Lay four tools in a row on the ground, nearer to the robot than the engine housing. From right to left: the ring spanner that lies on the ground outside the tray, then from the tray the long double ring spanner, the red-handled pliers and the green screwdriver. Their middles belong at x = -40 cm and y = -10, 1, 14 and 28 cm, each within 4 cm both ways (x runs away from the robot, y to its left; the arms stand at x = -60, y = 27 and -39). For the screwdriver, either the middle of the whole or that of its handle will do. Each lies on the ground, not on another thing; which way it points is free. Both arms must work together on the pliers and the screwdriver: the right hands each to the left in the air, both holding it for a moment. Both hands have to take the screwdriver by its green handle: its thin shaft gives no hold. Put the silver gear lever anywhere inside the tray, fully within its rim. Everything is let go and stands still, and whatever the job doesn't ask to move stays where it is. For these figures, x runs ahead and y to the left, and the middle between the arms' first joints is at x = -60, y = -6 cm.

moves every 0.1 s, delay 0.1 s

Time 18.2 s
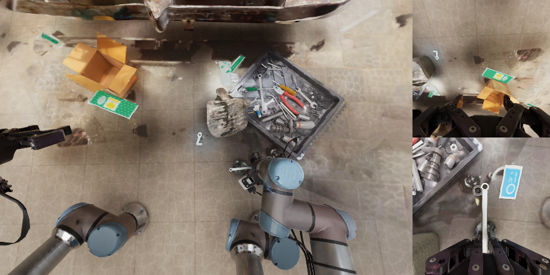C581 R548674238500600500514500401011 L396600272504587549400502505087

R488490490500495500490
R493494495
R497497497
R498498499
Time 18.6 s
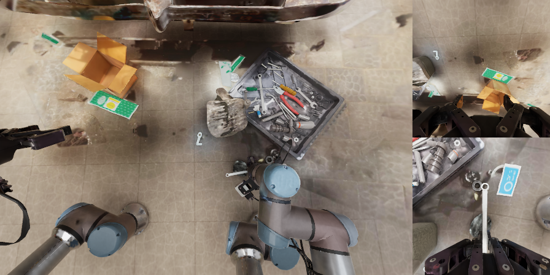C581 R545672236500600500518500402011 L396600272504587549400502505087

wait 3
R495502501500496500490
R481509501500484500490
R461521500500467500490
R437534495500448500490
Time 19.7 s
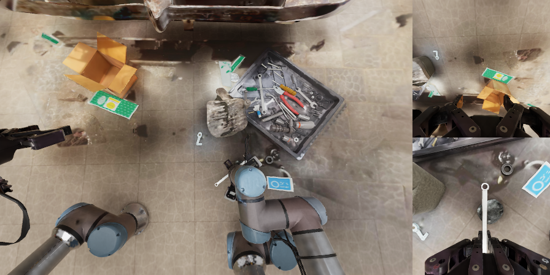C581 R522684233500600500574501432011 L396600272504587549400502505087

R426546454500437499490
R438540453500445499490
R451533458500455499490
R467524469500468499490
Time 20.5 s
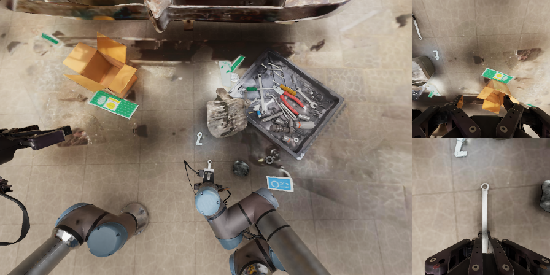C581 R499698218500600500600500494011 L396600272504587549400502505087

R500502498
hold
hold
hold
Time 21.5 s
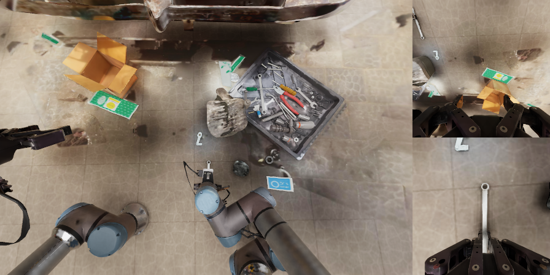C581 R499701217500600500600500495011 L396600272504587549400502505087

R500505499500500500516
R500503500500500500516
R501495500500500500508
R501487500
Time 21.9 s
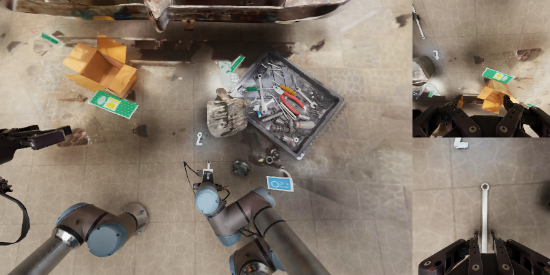C581 R499702217500600500600500495027 L396600272504587549400502505087

R510472505500501500506
R519459510501502500506
R536453519501509500506
R549450525500517500505
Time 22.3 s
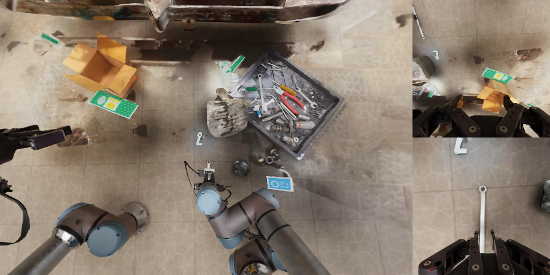C581 R502695218500600500600500494033 L396600272504587549400502505087

R560450530500524500500
R566451533500529500500
R569451534500531500500
R554463526500524500500
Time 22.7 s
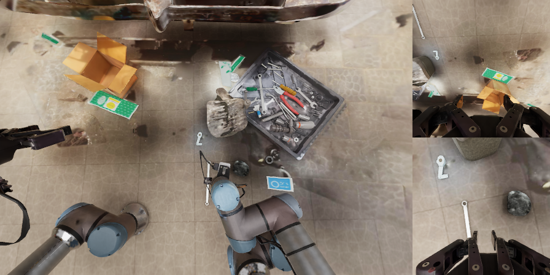C581 R516683226500600500597500474033 L396600272504587549400502505087

R554463526500525500500
R556462527500526500500
R561458530500529500500
R566455532501531500500
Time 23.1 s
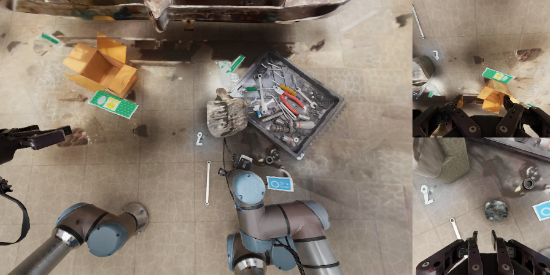C581 R530674233500600499589500454033 L396600272504587549400502505087

R569453534501532500500
R568454533501531500500
R565456531500529500500
R554463526500522500500
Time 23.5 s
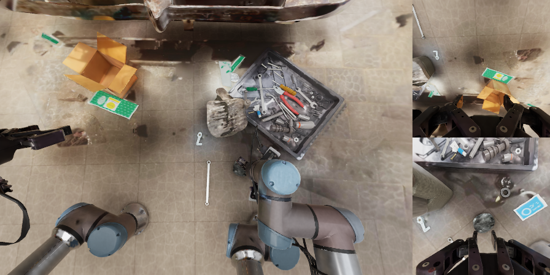C581 R546664241500600500574500433033 L396600272504587549400502505087

R544470521500515500500
R529480514500509500500
R518488508500505500500
R510493504
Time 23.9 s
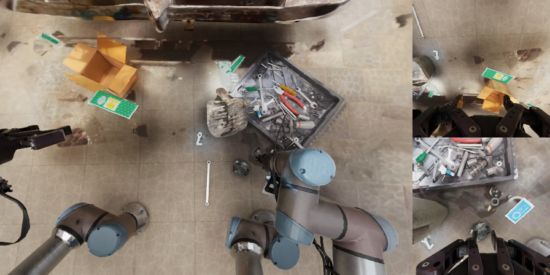C581 R556657245500600500565500424033 L396600272504587549400502505087

R505497502
R502498501
hold
hold
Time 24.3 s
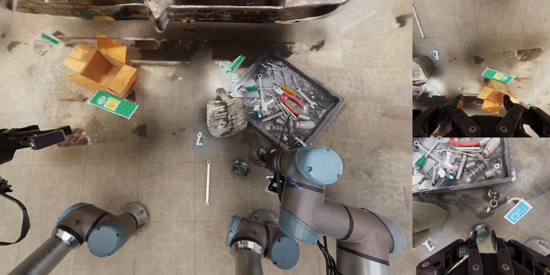C581 R557656246500600500564500423033 L396600272504587549400502505087

hold
R502499504500501500500
R506498513500505500500
R513496526500511500500
R521495543500518500500
R531496561500526500500
R540498577500533500500
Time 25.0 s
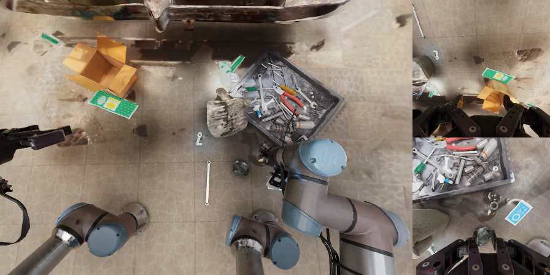C581 R560655252500600500556500417033 L396600272504587549400502505087

R551504592500539500500
R560512603500544500500
R570522611500548500500
R556520587500538500500
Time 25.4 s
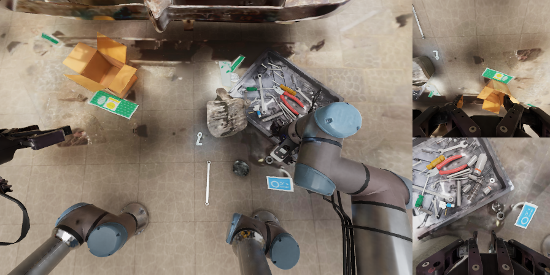C581 R572656275499600500526500403033 L396600272504587549400502505087

R562530589500539500500
R567540590500541500500
R576552596500545500500
R562544575500536500500
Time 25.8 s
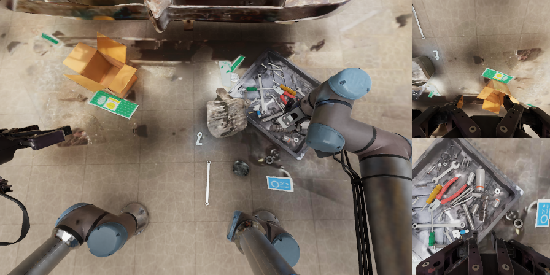C581 R588664297499600500492500400033 L396600272504587549400502505087

R565552574500537499500
R566559570500537499500
R569567569500539499500
R569571564500538500500
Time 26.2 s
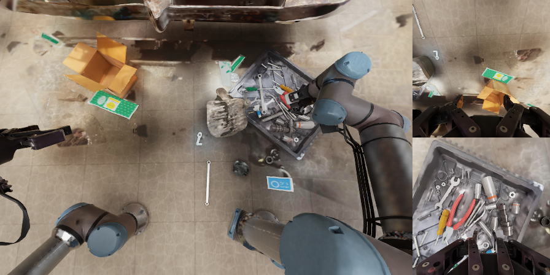C581 R604676315500600500462500408033 L396600272504587549400502505087

R564569556500535500500
R554561544500529500500
R540547531500522500500
R526531520500514500500
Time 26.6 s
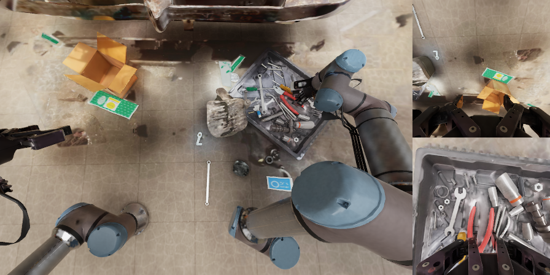C581 R618692328500600500438500422033 L396600272504587549400502505087

R515518511500508500500
R508510506500504500500
R504505503
R502503501
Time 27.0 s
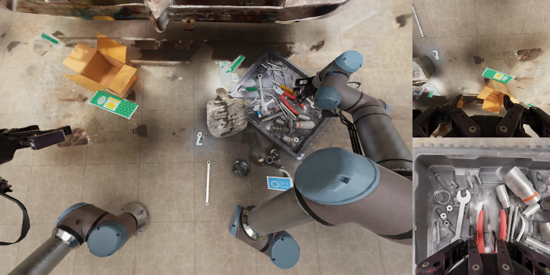C581 R622696330500600500433500426033 L396600272504587549400502505087

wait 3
L502500502
L509500508502500498500
L520499517504500496500
L535499527506499493500
L551499537508499490500
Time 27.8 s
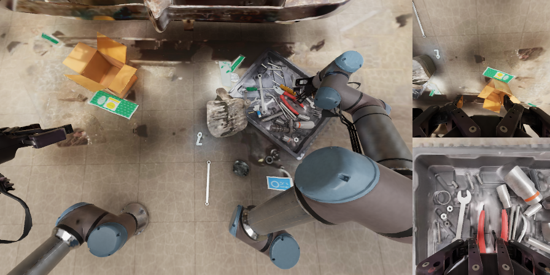C581 R622696330500600500432500426033 L399599274506586551400504505087

L568498544510499487500
L585498548512499483500
L601497548512499480500
L615497544513500476500
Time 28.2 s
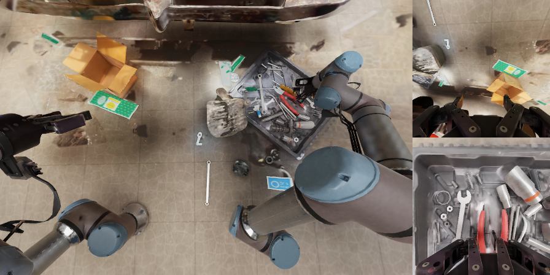C581 R622697330500600500432500426033 L415599285515580558401515505087

L628497537512501472500
L601498525509501477500
L608497517507502475500
L615497507506502472500
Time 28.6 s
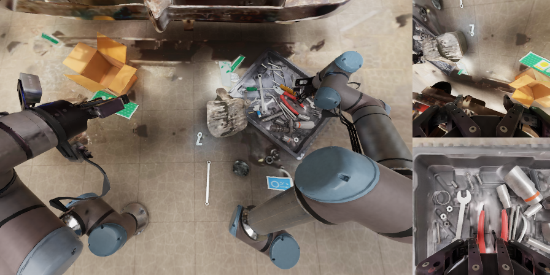C581 R622697330500600500432500426033 L443598293531569565406535507087

L628496497505503468500
L603497494503503474500
L608497483501504471500
L610497472499506469500
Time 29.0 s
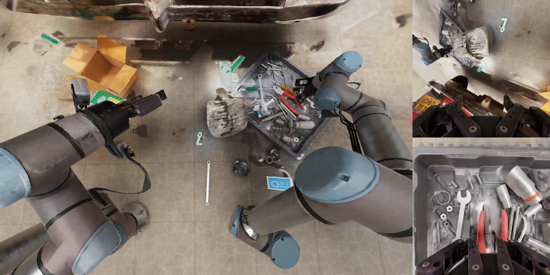C581 R622697330500600500432500426033 L470597293547558567417555511087

L617497460497507465500
L619497448495508463500
L614497438493509463500
L605497431490510464500
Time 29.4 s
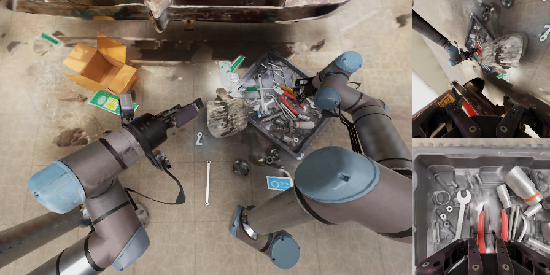C581 R622697330500600500432500426033 L498596284566543562437577514087

L592497428489511466500
L579497429488511469500
L565498434488510473500
L551499441489509477500
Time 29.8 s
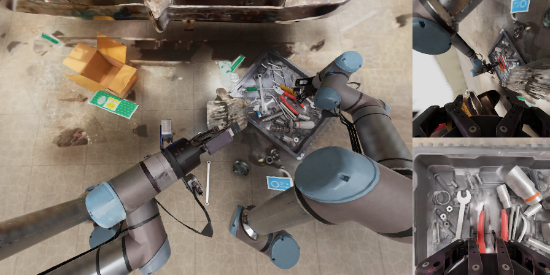C581 R622697330500600500432500426033 L520595267581527552462592511087

L539499451491508482500
L527500464493506487500
L516500477495504492500
L509500487497502495500
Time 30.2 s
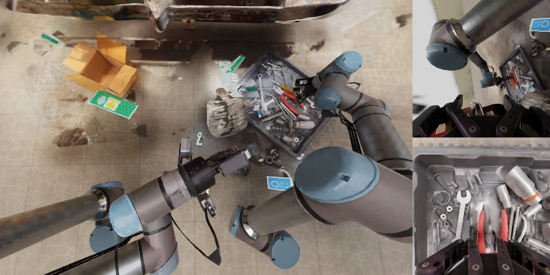C581 R622697330500600500432500426033 L529595256587519546476597506087

L504501493
L502501496
L501501498
hold
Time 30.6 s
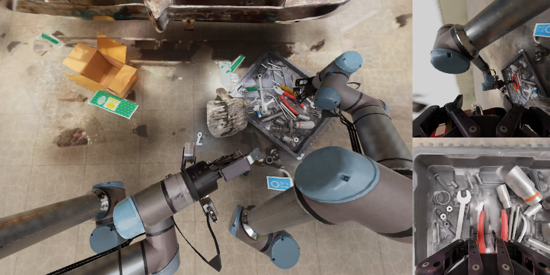C581 R622697330500600500432500426033 L530595254588517545478598504087

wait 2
R502501503500496500500
R503502506500493500500
R503506507500493500500
R503510506500494500500
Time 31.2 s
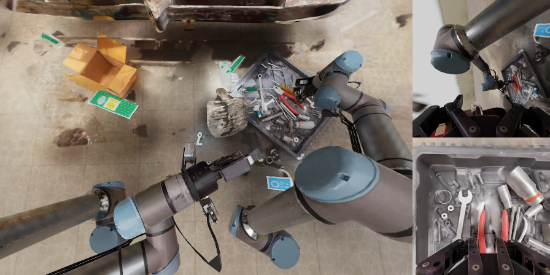C581 R622697331500600500435500424033 L530595254588517545479598504087

R502511504500497500500
R501511503
R501509501500499500467
R500507501500500500467
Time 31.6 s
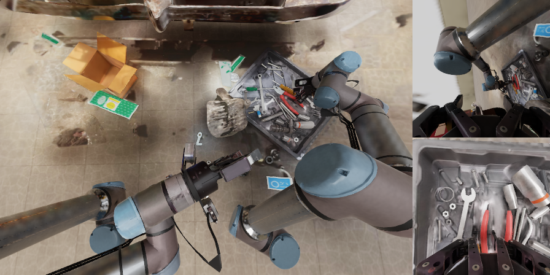C581 R623699332500600500437500423033 L530595254588517545478598504087

R500505500500500500467
R500504500
R499503499500500500481
R499503499500500500481
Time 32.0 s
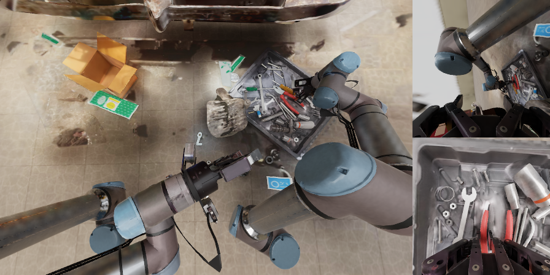C581 R623699332500600500437500423019 L530595254588517545478598504087

R499503499499500500481
R499503498
R499496498
R498489497
R493474486
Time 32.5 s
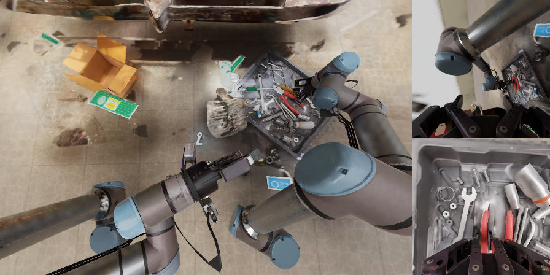C581 R623699332500600500437500423019 L530595254588517545478598504087

R489460476
R481449461498500504490
R475445447495500509490
R471445437491501515490
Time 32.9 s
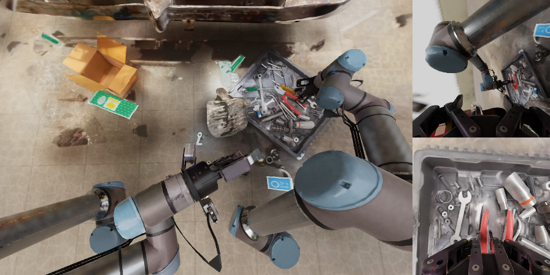C581 R620690326498600499437498423019 L530595254588517545478598504087

R468445432488501521490
R474459446490501518490
R473460445488501520490
R472460443487502522490
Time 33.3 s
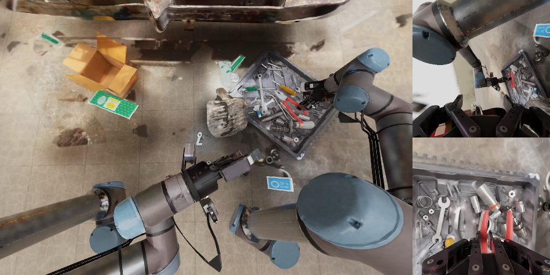C581 R613678311483598490438481424019 L530595254588517545478598504087

R470456438486502525490
R467452433484502527490
R466450430484502528490
R465449429483502529490
